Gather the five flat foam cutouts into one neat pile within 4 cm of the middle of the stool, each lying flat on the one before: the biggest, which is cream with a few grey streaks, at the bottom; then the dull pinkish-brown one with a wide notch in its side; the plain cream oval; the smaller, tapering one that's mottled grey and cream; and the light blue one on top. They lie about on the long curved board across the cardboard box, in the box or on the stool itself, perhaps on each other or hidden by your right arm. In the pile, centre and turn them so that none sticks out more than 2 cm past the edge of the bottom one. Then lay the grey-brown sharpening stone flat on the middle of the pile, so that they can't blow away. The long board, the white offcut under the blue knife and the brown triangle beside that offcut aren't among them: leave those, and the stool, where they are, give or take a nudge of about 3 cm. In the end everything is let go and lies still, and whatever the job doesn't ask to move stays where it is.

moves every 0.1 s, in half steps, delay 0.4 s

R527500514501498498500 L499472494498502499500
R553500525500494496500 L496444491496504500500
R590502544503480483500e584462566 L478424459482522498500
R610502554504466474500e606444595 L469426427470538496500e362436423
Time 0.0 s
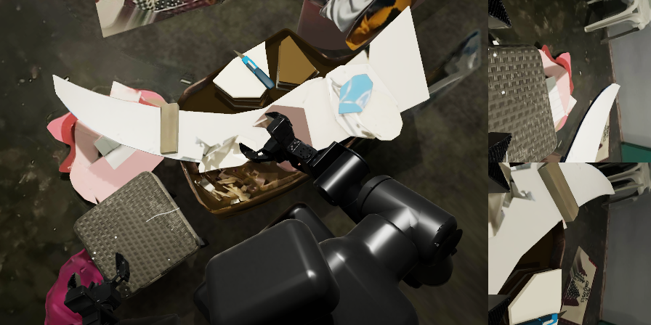C578 R501750332437555555565498576083e600705238 L396752239463557573590502544083e487705143

R626502566508458465500 L448442400460546497500e341404414
R626504563505452461500 L453468394456550494500
R622504561506448459500 L451488393461542495500
R618504560507448458500 L455496397465536495500
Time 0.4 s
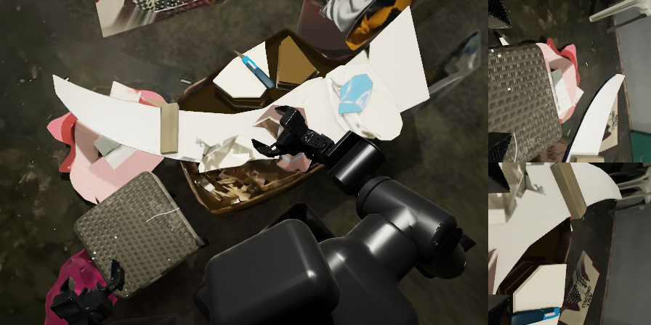C578 R512750337434558548555494583083e609700245 L396743234474565572594501533083e478701138

R615506554507448458500 L465502415477522495500
R612504555506448459500 L469502432488510500500
R613506553505450458500 L485502463
R612506555505450458500 L494500487
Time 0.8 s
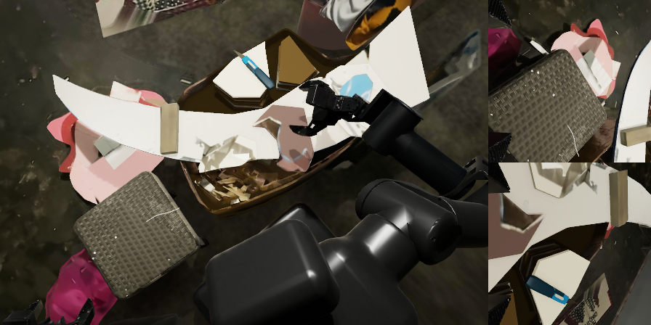C578 R535750348438574527518480596083e626684267 L388737214498582557600501500083e453682125

R610504554505448458500 L500500500
R615504554505448458500
R618508556506448459500
R623514556506448459500
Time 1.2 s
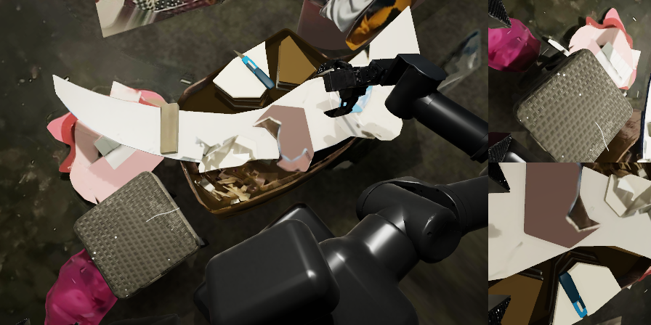C578 R556751358455589509474477594083e631667284 L383737203503587550600500493083e449675123

R619534552502454462500
R611552549502460466500
R585562529501470472500
R564564511500480477500
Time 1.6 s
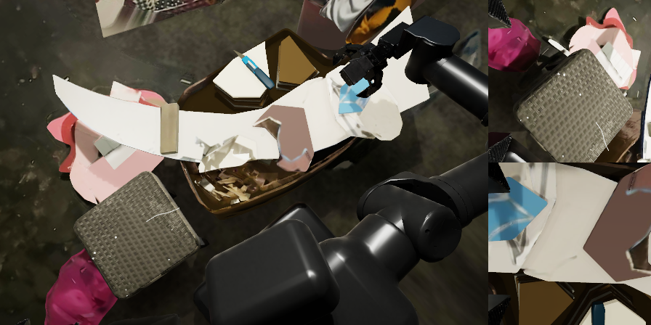C578 R578751369481598501435486574083e626655298 L383737203503587550600500493083e449675123

R537556497497490486500
R523546493498496492500
R517526496
R512512496
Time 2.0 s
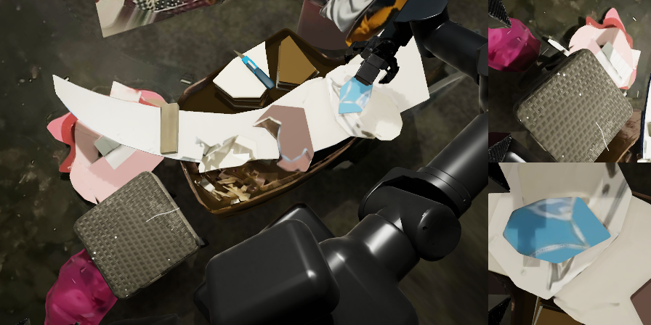C578 R594761378500600502416499554083e614645314 L383737203503587550600500493083e449675123

R504502500
hold
hold
R502506501
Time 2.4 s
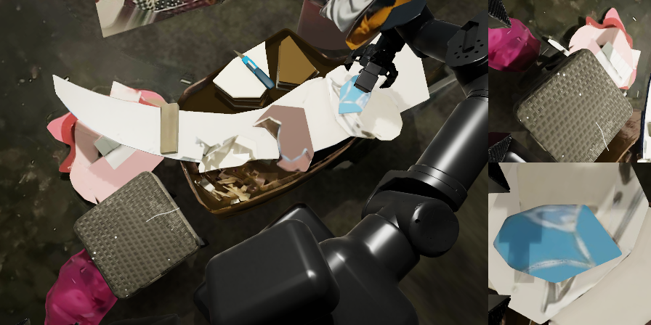C578 R597768377504600501414503551083e606644320 L383737203503587550600500493083e449675123

R504512500
R504510500
R506510499497498501500
R503512502
R506510501
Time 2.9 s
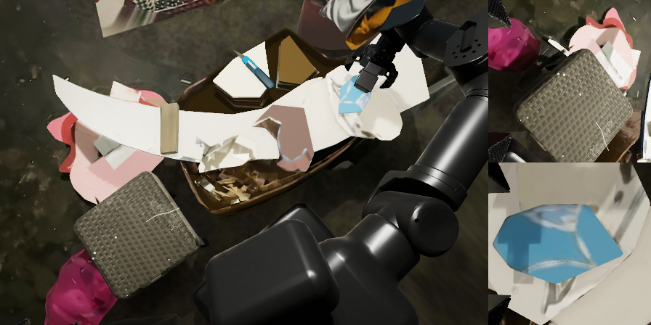C578 R597769377504600501414503551083e606644321 L383737203503587550600500493083e449675123

R507512500
R502514501
R502510501
R499510497
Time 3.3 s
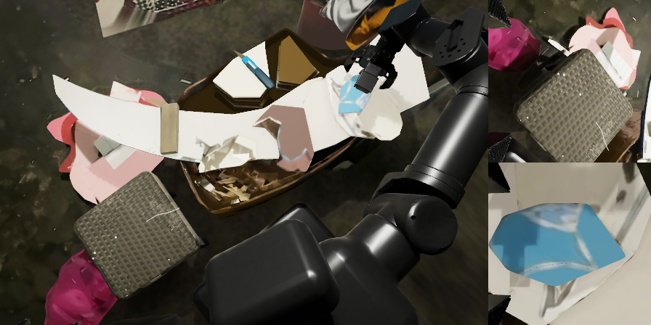C578 R598771377504600500414503550083e602645323 L383737203503587550600500493083e449675123

R496512495
R498508496
R494506491
R492504490
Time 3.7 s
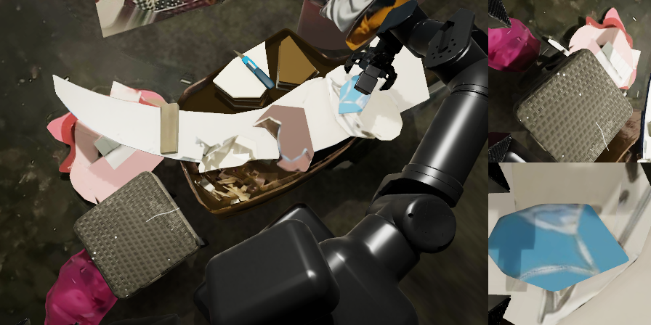C578 R598773377504600500414503550083e601646323 L383737203503587550600500493083e449675123

R495502490
R499500494
hold
hold
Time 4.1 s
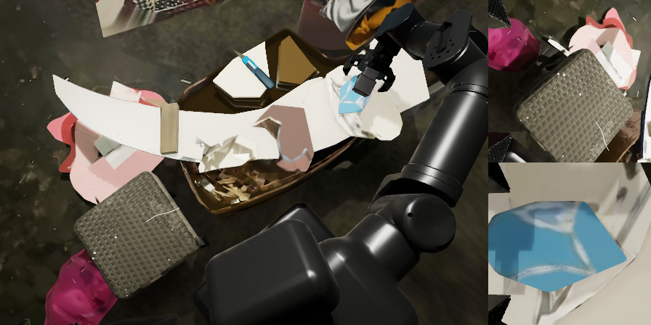C578 R597775376504600500414503550083e601646323 L383737203503587550600500493083e449675123

hold
hold
R501500498500500500479
R501500498500500500480
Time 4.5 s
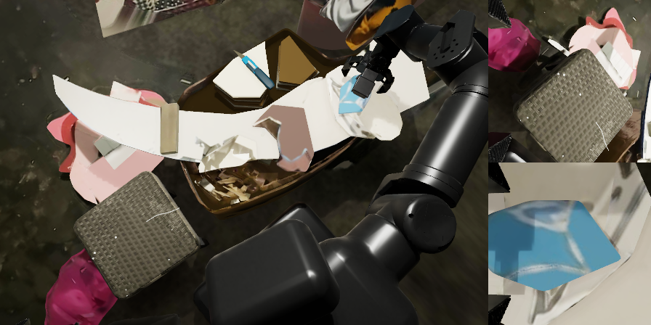C578 R597775375504600500414503550083e601646323 L383737203503587550600500493083e449675123

R500500500500500500482
R500500500500500500486
R500500500500500500486
R500500500500500500486
hold
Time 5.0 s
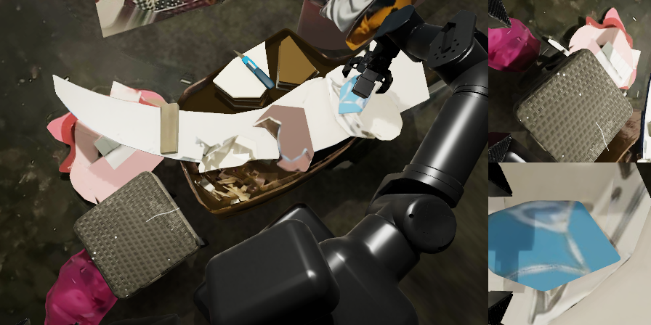C578 R597775375504600500414503550077e602646323 L383737203503587550600500493083e449675123

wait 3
R498488499
R496476500
R464466494502502501490
R435462488502504501490
R387468478501508506490
R365476476501510506490
R357486469500510504490
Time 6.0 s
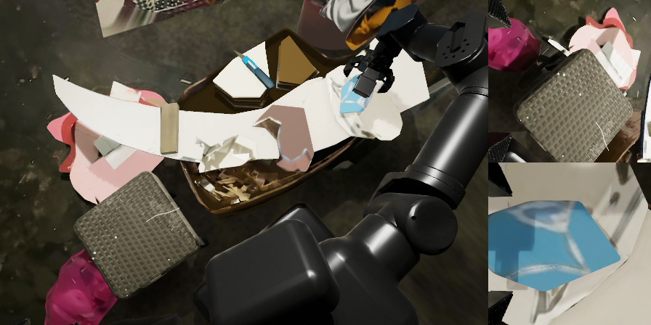C578 R597772375505600500414504551077e604644321 L383737203503587550600500493083e449675123

R363494468499510502490
R367500465500512500490
R369502464500512500490
R368502463500512500490
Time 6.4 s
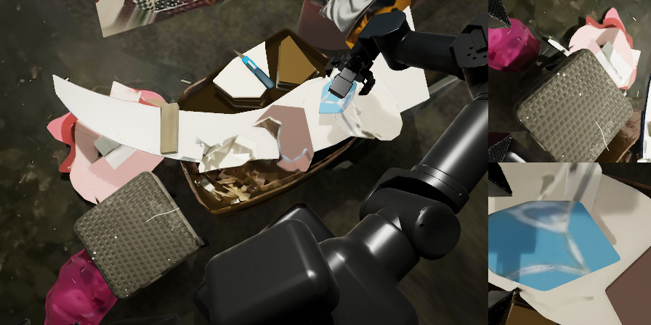C578 R577766371504600501418503557077e607642320 L383737203503587550600500493083e449675123

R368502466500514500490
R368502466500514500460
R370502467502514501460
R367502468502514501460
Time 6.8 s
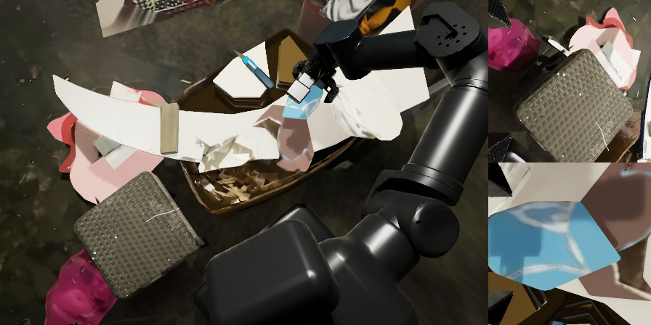C578 R550766365504600500425503566074e593639327 L383737203503587550600500493083e449675123

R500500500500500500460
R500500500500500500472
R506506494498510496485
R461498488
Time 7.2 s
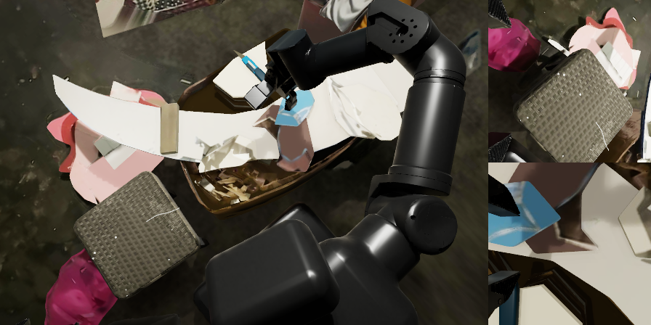C578 R525766358504600500433503574035e576639332 L383737203503587550600500493083e449675123

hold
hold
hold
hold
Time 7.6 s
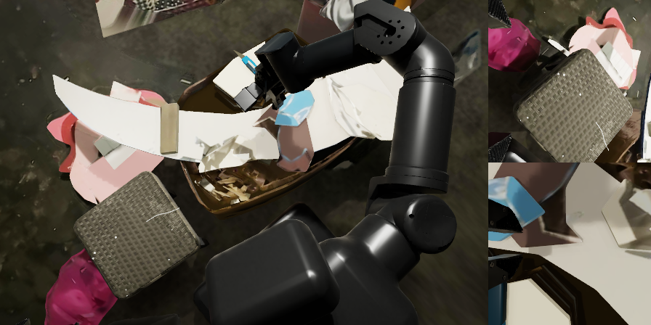C578 R521766357505600500433503575000e572640332 L383737203503587550600500493083e449675123

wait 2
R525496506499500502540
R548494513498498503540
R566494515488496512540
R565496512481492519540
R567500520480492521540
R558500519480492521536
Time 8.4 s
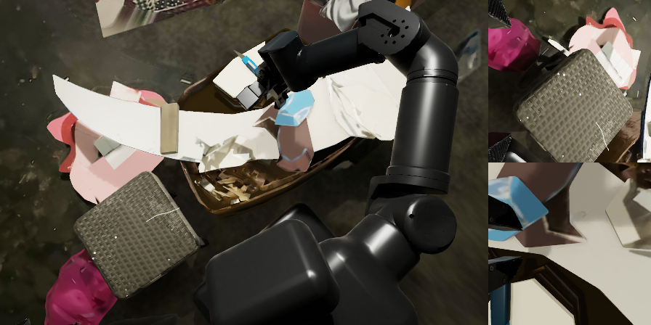C578 R525766358504600500434503575015e575640332 L383737203503587550600500493083e449675123

R554506519481492519523
R556512520482494517511
R548522518486496515500
R543530517488496512500
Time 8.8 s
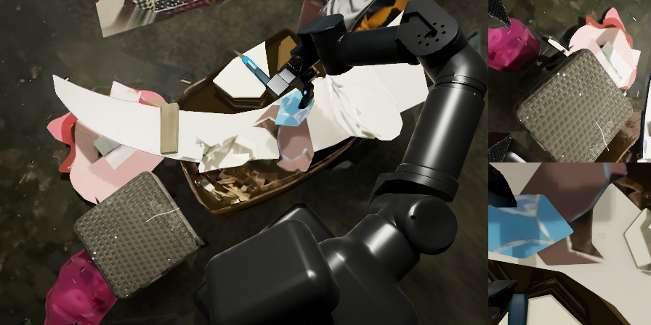C578 R537765360491599486429503570065e589642329 L383737203503587550600500493083e449675123

R527536510494496506500
R521540508
R504524500
R500508500
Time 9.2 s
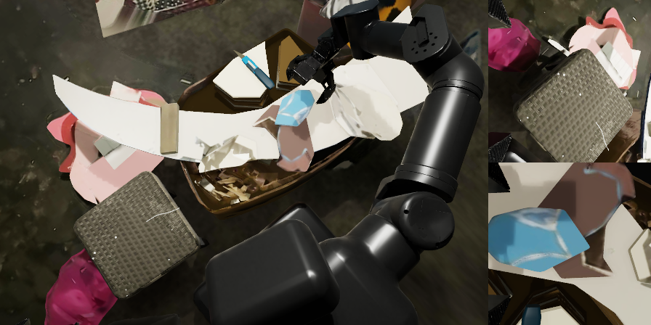C578 R546768363479594474425502567083e590648328 L383737203503587550600500493083e449675123

R496500502
R496500500
R494498499
R494498499
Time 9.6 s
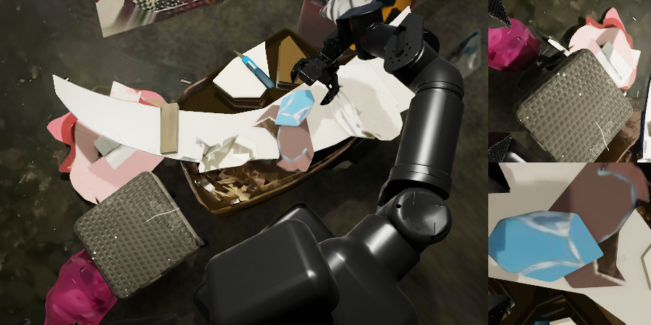C578 R550774364478594472425502566083e586655328 L383737203503587550600500493083e449675123

R496498500
hold
hold
hold
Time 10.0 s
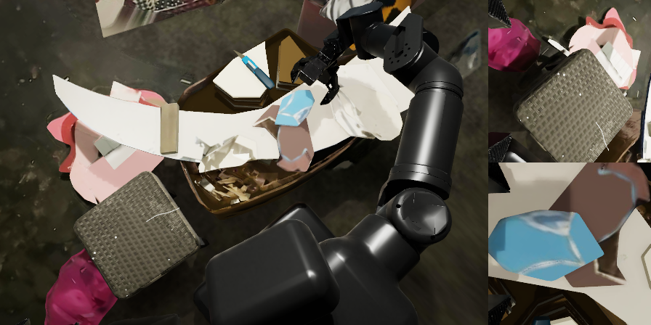C578 R549774364478594472425502566083e586656328 L383737203503587550600500493083e449675123

hold
R498506499
R498512499
R498512499
R500512500
R499512502
R500510500
R500512500
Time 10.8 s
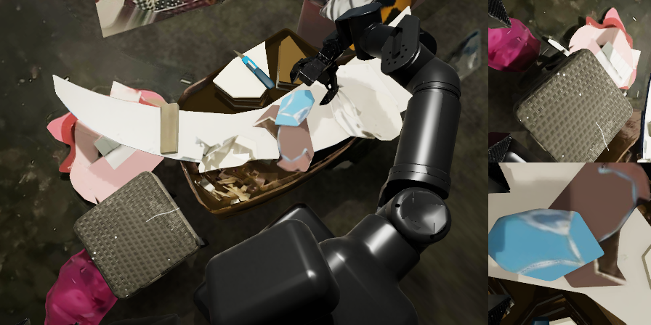C578 R549775364478594472424502566083e585657328 L383737203503587550600500493083e449675123

R498514499
R498512499
R500512500
R499514502
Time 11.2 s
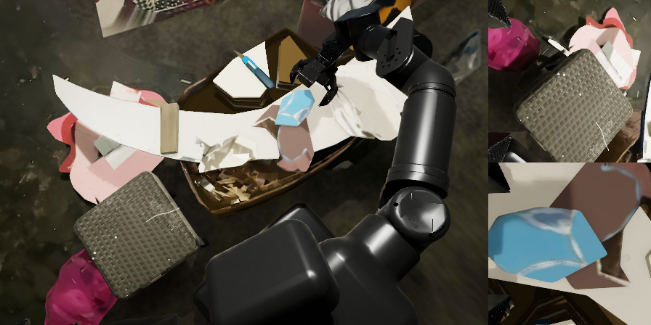C578 R549777364478594472425502566083e583659328 L383737203503587550600500493083e449675123

R500512500
R499510497
R496510495
R493508496
